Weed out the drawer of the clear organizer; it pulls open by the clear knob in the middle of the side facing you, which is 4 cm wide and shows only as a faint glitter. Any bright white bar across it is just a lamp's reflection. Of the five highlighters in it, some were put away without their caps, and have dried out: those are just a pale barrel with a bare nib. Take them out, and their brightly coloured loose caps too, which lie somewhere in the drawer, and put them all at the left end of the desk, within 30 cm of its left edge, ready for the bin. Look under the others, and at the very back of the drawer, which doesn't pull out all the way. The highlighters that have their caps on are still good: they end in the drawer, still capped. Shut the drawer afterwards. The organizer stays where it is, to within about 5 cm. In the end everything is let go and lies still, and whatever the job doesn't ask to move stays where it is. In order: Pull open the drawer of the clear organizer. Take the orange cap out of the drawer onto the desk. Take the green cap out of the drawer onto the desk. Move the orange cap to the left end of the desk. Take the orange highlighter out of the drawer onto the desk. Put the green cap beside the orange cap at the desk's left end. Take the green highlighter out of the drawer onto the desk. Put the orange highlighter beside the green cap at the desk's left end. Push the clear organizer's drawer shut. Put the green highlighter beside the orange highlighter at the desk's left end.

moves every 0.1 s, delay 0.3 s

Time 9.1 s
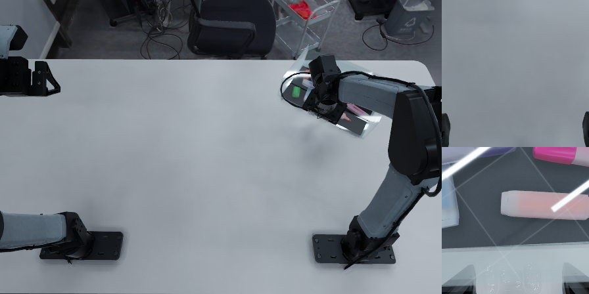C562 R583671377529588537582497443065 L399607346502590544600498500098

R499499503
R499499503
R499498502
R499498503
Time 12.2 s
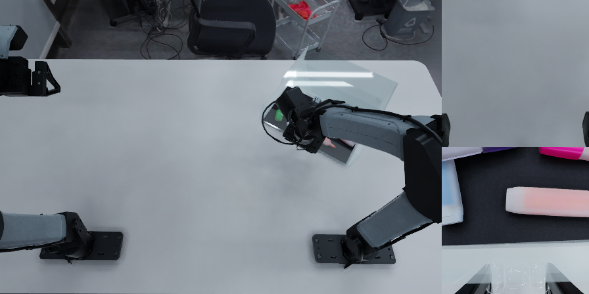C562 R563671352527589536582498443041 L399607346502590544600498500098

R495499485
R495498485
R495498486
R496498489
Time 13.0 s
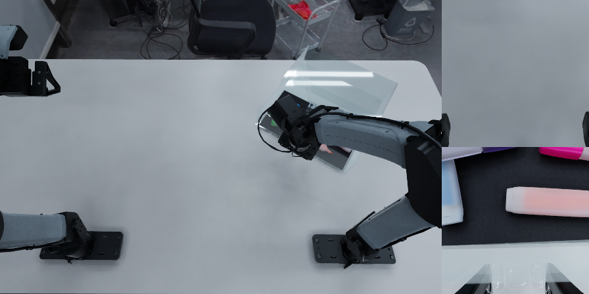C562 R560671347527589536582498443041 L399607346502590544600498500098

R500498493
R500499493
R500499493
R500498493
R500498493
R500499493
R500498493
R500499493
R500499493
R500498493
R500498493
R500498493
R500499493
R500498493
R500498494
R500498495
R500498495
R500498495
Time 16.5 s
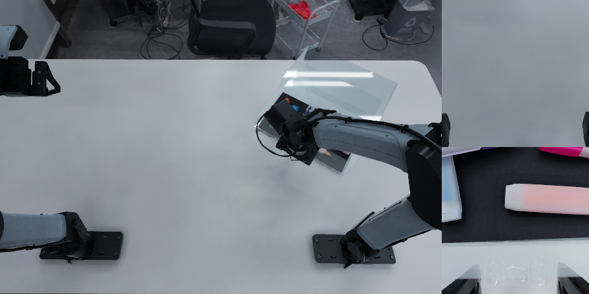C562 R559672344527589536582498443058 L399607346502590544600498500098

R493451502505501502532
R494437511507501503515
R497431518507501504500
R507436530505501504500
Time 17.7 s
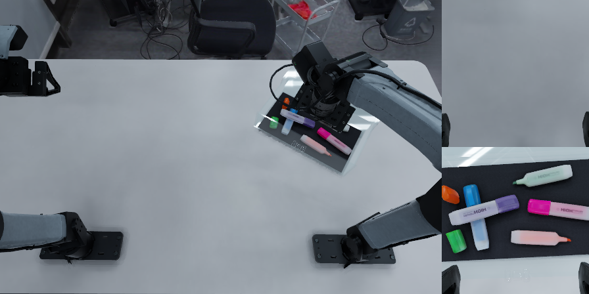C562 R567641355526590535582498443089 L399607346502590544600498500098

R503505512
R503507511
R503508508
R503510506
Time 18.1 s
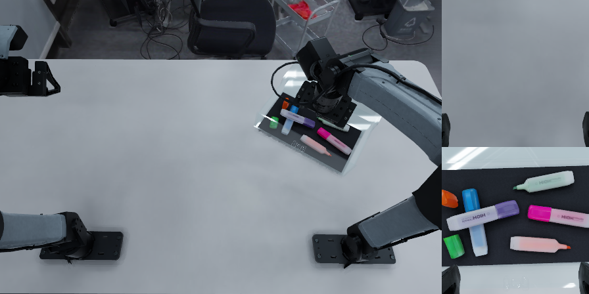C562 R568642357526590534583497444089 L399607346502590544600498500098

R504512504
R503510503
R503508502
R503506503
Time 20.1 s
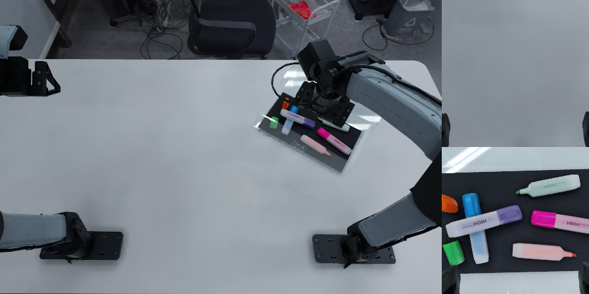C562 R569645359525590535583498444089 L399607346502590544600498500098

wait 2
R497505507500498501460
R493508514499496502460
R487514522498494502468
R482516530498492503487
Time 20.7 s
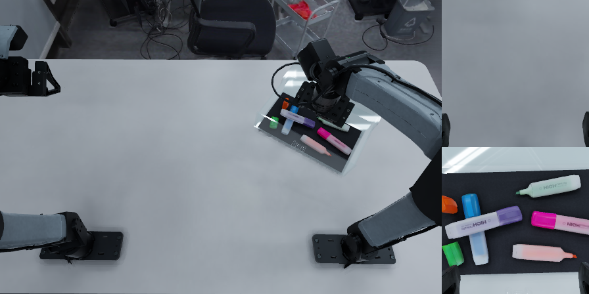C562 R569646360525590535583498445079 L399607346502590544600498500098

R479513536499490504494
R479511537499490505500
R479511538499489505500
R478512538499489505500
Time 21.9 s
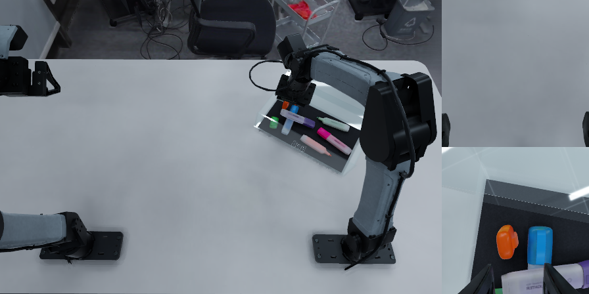C562 R556666385511595531593501464038 L399607346502590544600498500098

R497508508
R497506506
R498506504
R499508503
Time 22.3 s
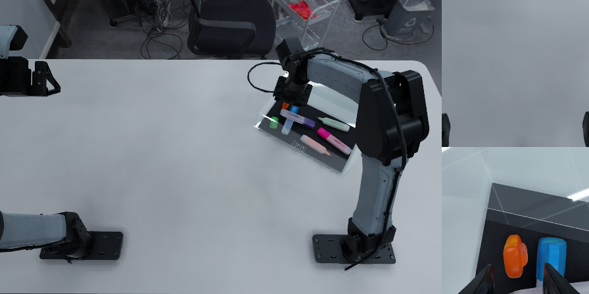C562 R555670387509595531594502465038 L399607346502590544600498500098

R499510502
R500510500
R500510498
R500508498
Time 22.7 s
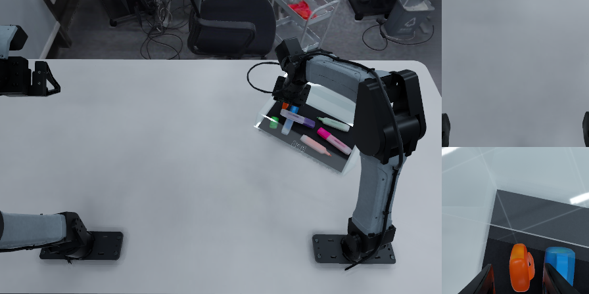C562 R555671389508594533594504466038 L399607346502590544600498500098

R500506498
R500505498
R500504498
R500504498
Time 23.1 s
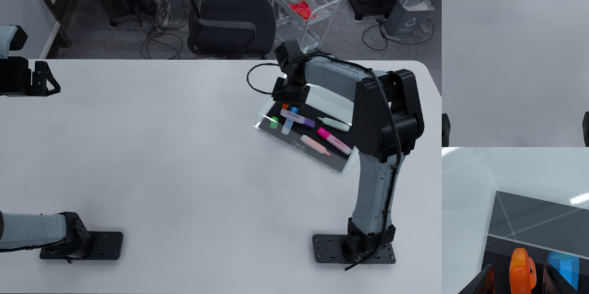C562 R555673389508594533594504466038 L399607346502590544600498500098

R500504498
R500504498
R500504498
R500504498
R500503499
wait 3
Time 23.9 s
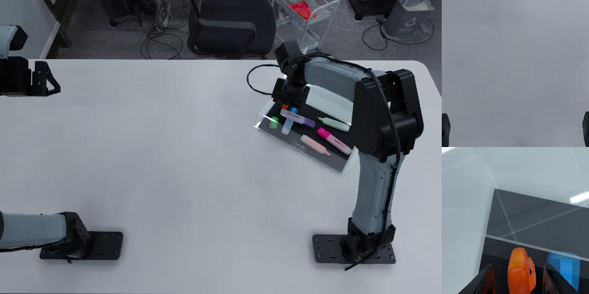C562 R555674389508594532594503466038 L399607346502590544600498500098

hold
R499500500500500500470
R499500500500500500470
R500500500500500500487
R500500500500500500491
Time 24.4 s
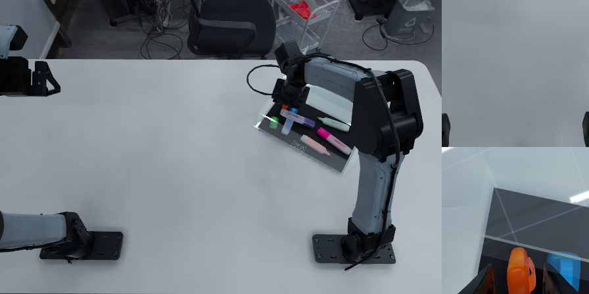C562 R555674389508594532594503466029 L399607346502590544600498500098

R499500500500500500491
R499500500500500500491
R499495499
R499490498
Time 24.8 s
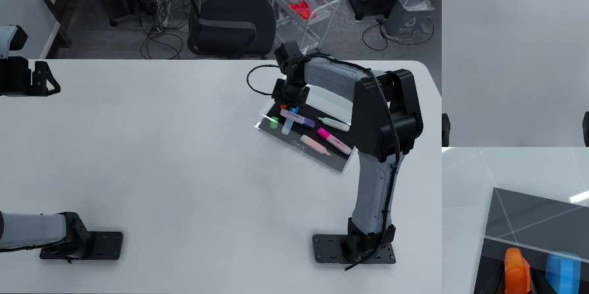C562 R555674389508594532594503466018 L399607346502590544600498500098

R499475497
R498460495
R496439498503500501490
R493420504507500503490
R492428509510500504490
R485433504511499504490
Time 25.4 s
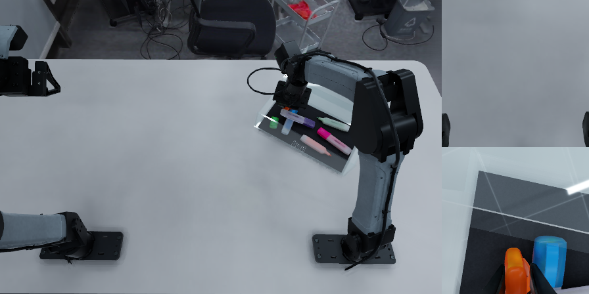C562 R556673385511596524594498466018 L399607346502590544600498500098

R480442492507498503490
R469454484506496502490
R459460483508494503490
R458467479508494503490
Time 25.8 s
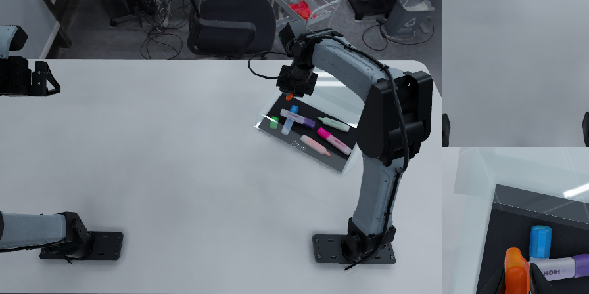C562 R555658385510596526594499466018 L399607346502590544600498500098

R460473476506495502490
R463479474505495502490
R465483473505496501490
R476484479504498501490
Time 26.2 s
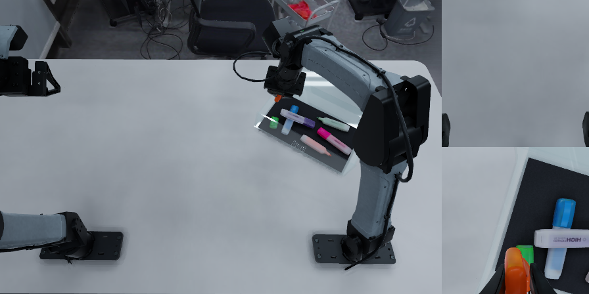C562 R541652378505596529597502476018 L399607346502590544600498500098

R475482481505498501490
R473481481506497501490
R466482476506496501490
R474482481506497501490
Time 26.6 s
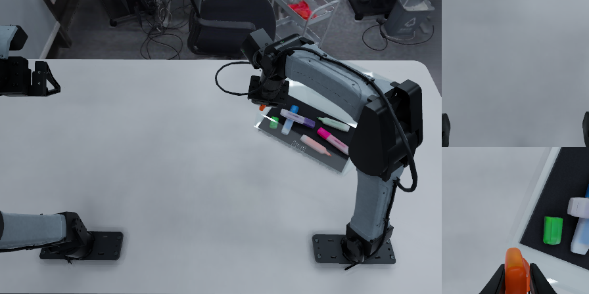C562 R532653372503596528598502482018 L399607346502590544600498500098

R476483482505498501490
R475485481505498501490
R468487477505496501490
R474487482505497501490
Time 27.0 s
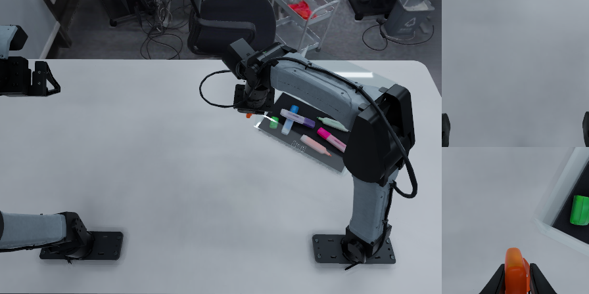C562 R521653365501596528599502489018 L399607346502590544600498500098

R475493484505498501490
R474498485505498501490
R468504480504497501490
R476505484503498500490
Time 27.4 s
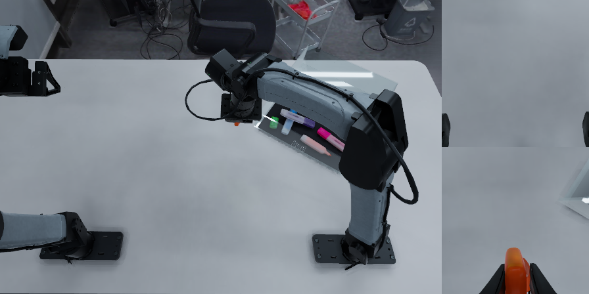C562 R512653358499596529600502496018 L399607346502590544600498500098

R478511484502498499490
R476513484503498499490
R470517479502496499490
R478513482502497498490
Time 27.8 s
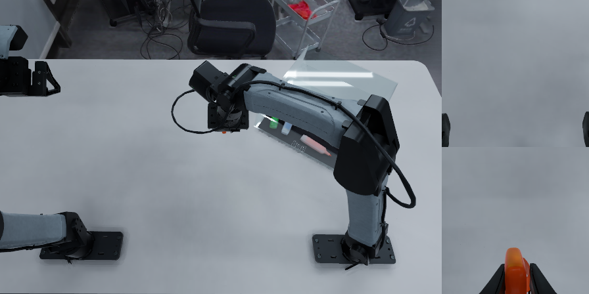C562 R503654353495595531600504501018 L399607346502590544600498500098

R478513483502498499490
R475511483503498500490
R469514479503496500490
R475510484503497499490
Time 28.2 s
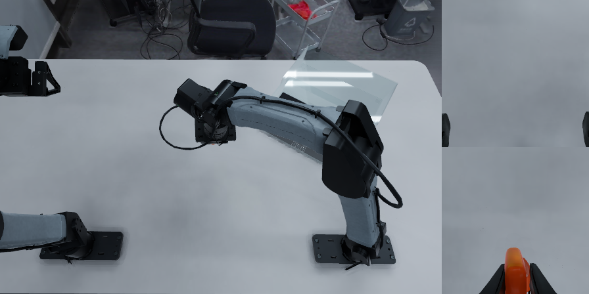C562 R495660347494595530600504507018 L399607346502590544600498500098

R475507487504498501490
R474502491505499502490
R472501491505499503490
R474502491504498502490
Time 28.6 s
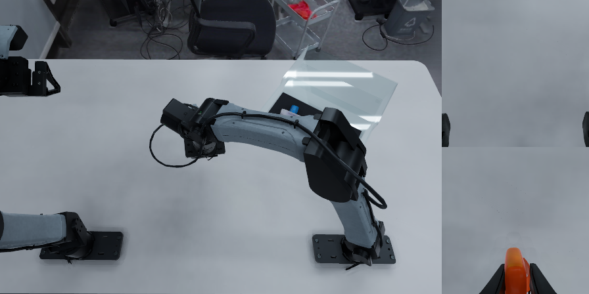C562 R487668340495596528599501513018 L399607346502590544600498500098

R481498495504500502490
R485498499504501503490
R486498501505501503490
R488499501504501503490
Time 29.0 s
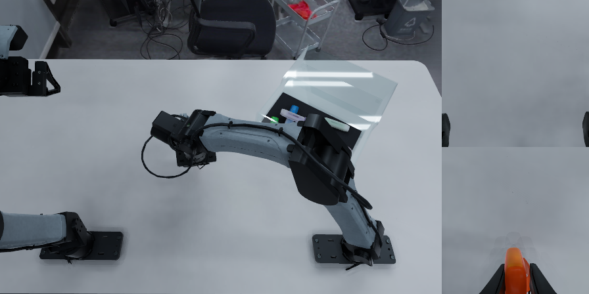C562 R482672336494596528599501517018 L399607346502590544600498500098

R490501499504500501490
R491501499504500501490
R492501498503500501490
R494502499503501501490
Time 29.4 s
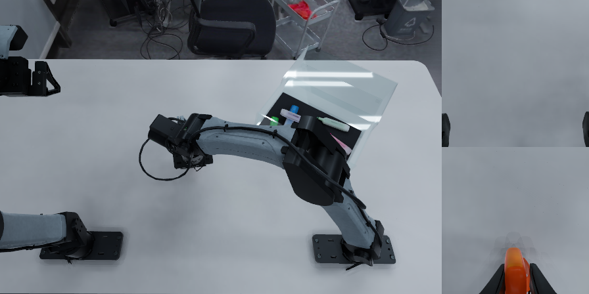C562 R480674336492595529598503517017 L399607346502590544600498500098

R495503499503501500490
R497503498503501499490
R498502498
R497499498503501500490
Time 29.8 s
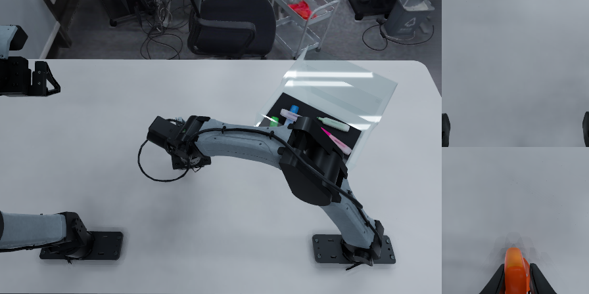C562 R478675337491595530598504517017 L399607346502590544600498500098

R497499498503501500490
R498499498
R499499498
R499499498
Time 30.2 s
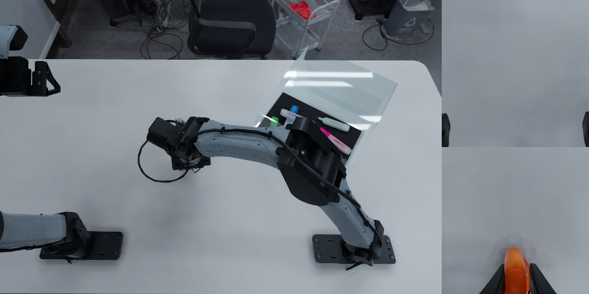C562 R478676337491595530598504518017 L399607346502590544600498500098

R499499498
R499499498
R499499498
R499499498
R499499498
R499499498
R499499498
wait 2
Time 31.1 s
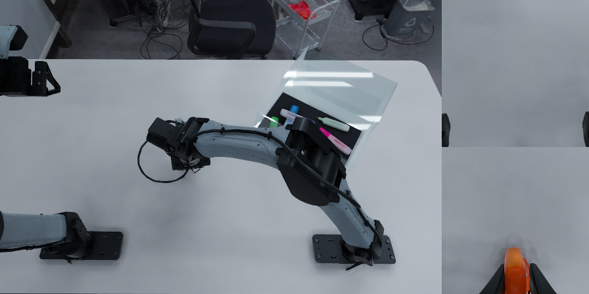C562 R477676336491595530598504518017 L399607346502590544600498500098

hold
hold
hold
hold
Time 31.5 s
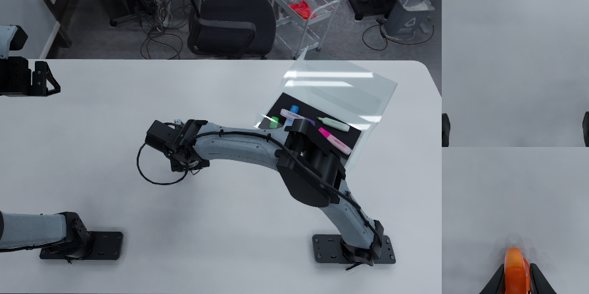C562 R477676336492594532599503517017 L399607346502590544600498500098

R499499500500500500536
R499499500500500500536
R499499500500500500522
hold
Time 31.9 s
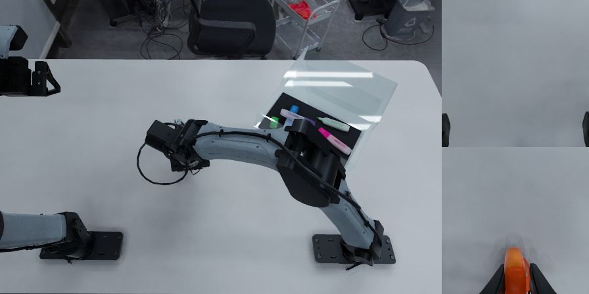C562 R477676336492594532599503517024 L399607346502590544600498500098

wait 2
R500493499
R500487499
R502473499
R501457500
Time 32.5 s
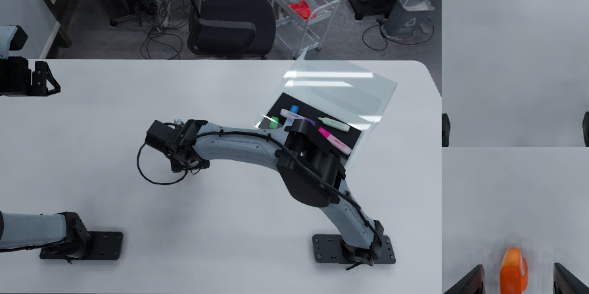C562 R477676336492594532599503517052 L399607346502590544600498500098

R499458502501500504500
R505453508501503507500
R514449514499505508500
R517449515498506508500
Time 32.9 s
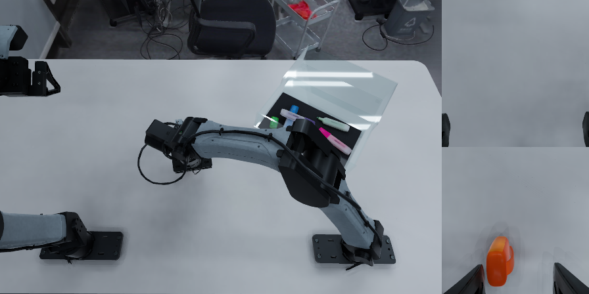C562 R480674335497595530599498517052 L399607346502590544600498500098

R523454521496508509500 L505503499500500500460
R527460523495509509500 L509506498500499500460
R531464523493510509500 L513509497500499500482
R523471515494507508500 L510506497
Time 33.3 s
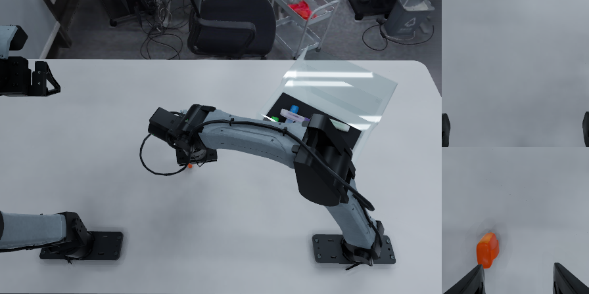C562 R485666337498596529599499513052 L400607346502590544600498500088

R524473513494507507500 L516509495500497501500
R529475512492507507500 L525515494500497501500
R533472514491509507500 L531521492500496501500
R526473513494507507500 L520515493500494500500
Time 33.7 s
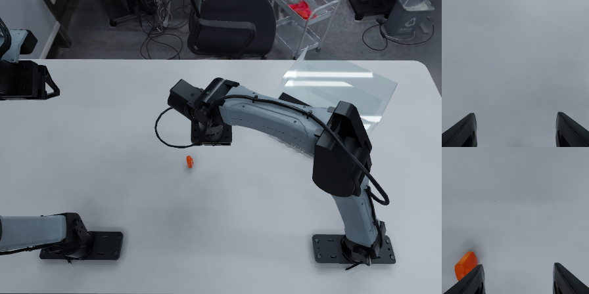C562 R494659345497597524600502501052 L403609346503590544600498499059

R525475514495507508485 L519515492500492501500
R526475515495507509485 L523518493500493501500
R530473516494507509492 L530522492500493501500
R526474514495506508500 L519517494500492501500
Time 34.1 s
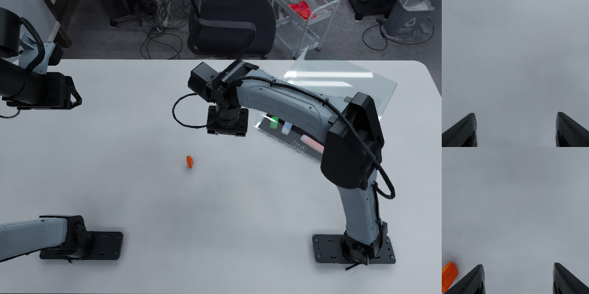C562 R505658350500599516599502490048 L413615344503590543600498498059

R524476514496505508500 L519516494500492501500
R525476515496506509500 L522518495501492501500
R530477517495507509500 L529521493501493501500
R524477516497505509500 L519516494501492501500
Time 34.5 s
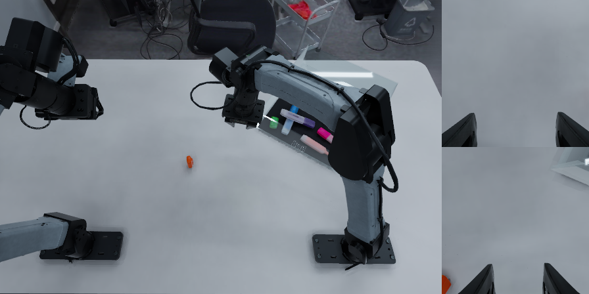C562 R515656355499600509598503479038 L424621342502591542600498500059

R524479516497505509500 L519517495501491501500
R526481516496505508500 L523520497501492502500
R530482517494506508500 L529526495500493502500
R524487516496505507500 L519522497499493502500
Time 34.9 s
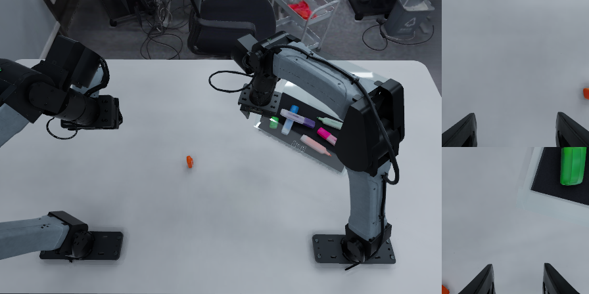C562 R527654361497600503595504469038 L434627340501591542600498503059

R522495515495505507500 L519521497500492502500
R522499513494505506500 L524521497501492502500
R524499515493505507500 L530527495500493502500
R519497513496504506500 L520522497500493502500
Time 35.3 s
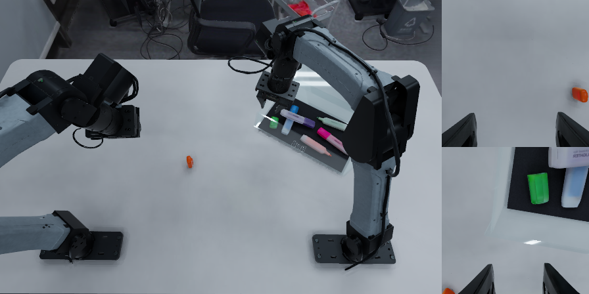C562 R536651366494600500592505461038 L443633338500591541600498505059

R511501509498502506500 L519521497501493502500
R504504504498500506500 L524521496501494502500
R501508502498500506500 L530526494500494503500
R501508501497500505500 L521521496500494503500
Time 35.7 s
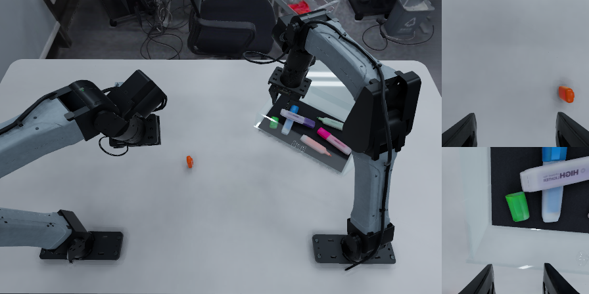C562 R545652370493600494588504454038 L453639336498591541600498508059

R502508500497500504500 L522519498502494502500
R501507499498500504500 L527517499503494500500
R500506498498499504500 L531519498503495501500
R500504498498499504500 L525513500503495500500
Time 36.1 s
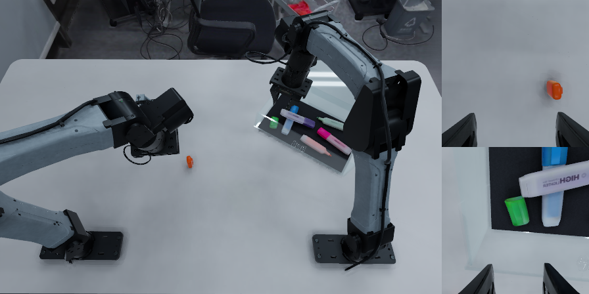C562 R545654371491599493588505453038 L461647334495592538599501511059

R500502499499499504500 L521510504504496499500
R500502499499499504500 L518509505504496499500
R500501499499499504500 L517510504503497500500
R500500499499499504500 L515509503503498500500
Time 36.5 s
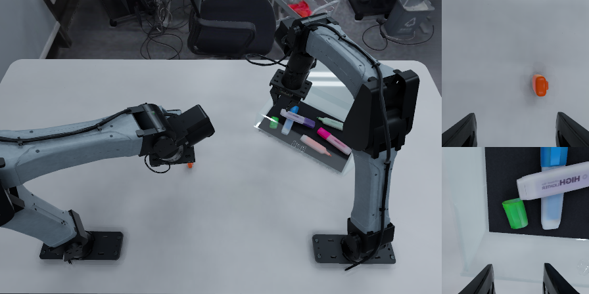C562 R545655371491599492588504453038 L469655331493592537599502514059

R500499499499499504500 L513506504504498499500
R500499499499499504500 L510502504504498500500
R500499499499500504500 L506503505503499500500
R500499499499500504500 L505505505503499500500
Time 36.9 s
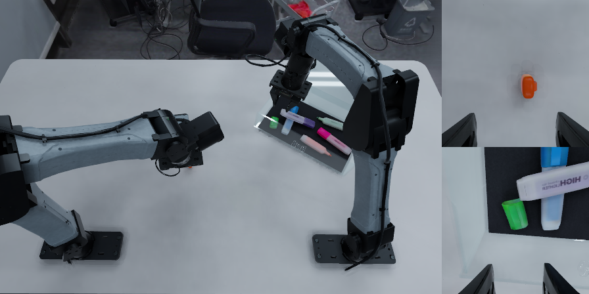C562 R546656371491599492588504453038 L474659331492592538599502516059

R500499499499500504500 L504506505503499500500
R500499499499500504500 L501509504
R500499499499500504500 L499511503502500503500
R500499499499499503500 L497510502501500503500
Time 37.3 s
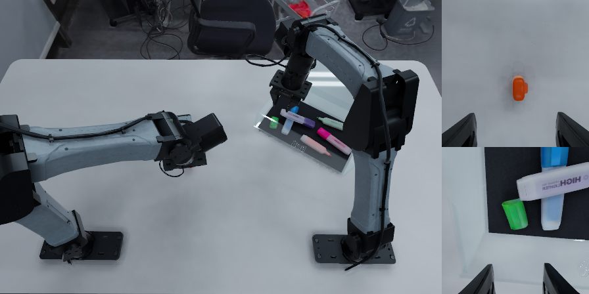C562 R546656371491599492588504453038 L476660332494592539599499517059

L495509501501500504500
R499498500 L495507501501500504500
L495507501501499504500
L495507501501499504500
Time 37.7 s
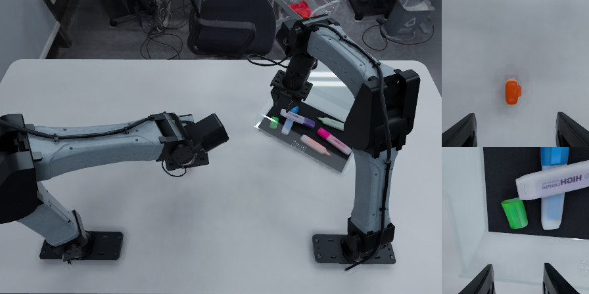C562 R546656371489599491588505453038 L477661333495592539599498517059

L495506501501500503500
L495505501501500503500
L495505501501500503500
L495505501501499503500
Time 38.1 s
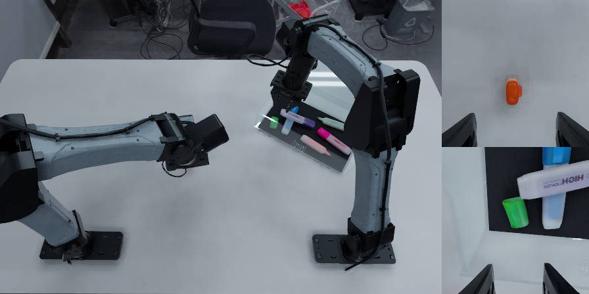C562 R546656371489599491588506453038 L477662333494592539599499517059

L495505501501499503500
L495505501501499503500
L495505501501500503500
L495505501501500503500
L496505501501500503500
L496504501501500503500
L496504501501500503500
L497504501
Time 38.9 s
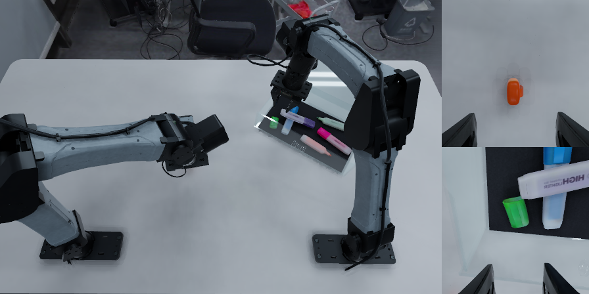C562 R545656371488599491588506454038 L477662333494592539599499517059

L497504501
L497504501
L497504501
L497504501
L497503501
L497502500
L498503500
L498503500
R499506500 L498508501
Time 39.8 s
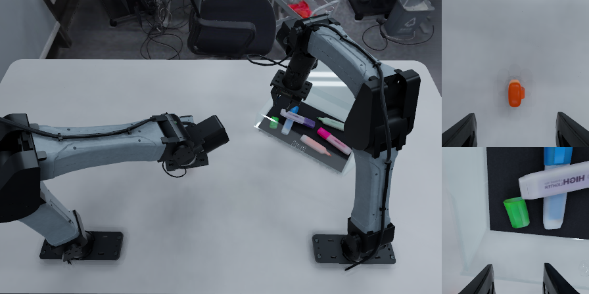C562 R545656371488599491588506454037 L476662333493592539599500517059

R499512499500499500500 L498513502
R498527498500498500500 L497524503501502502500
R499538493498496500500 L496529503500502502500
R500532491497496499500 L494525502499503503500
R499528490497496499500 L494521502499502503500
R498527493498497499500 L496517503
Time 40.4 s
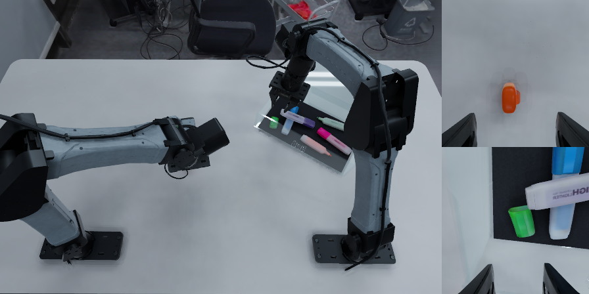C562 R545660372487599494589508454037 L477666334495591541599498516059

R499528491497497499500 L495516503
R499526491497498499500 L494515503
R500522491497498499500 L495510502
R500521491496498499500 L495509502
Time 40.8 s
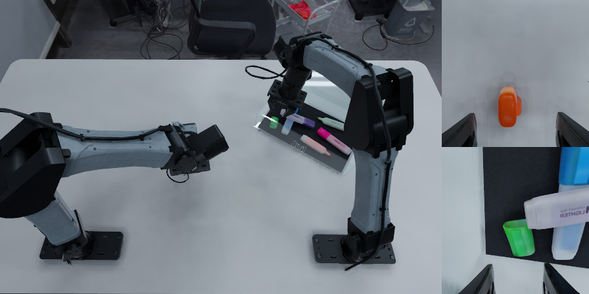C562 R545668372487599494590509456037 L477673334495591541599499515059

R499520491496498499500 L496508502
R499521492496499499500 L495508502
R499523491496499498500 L495508501
R499523490496499498500 L495507501
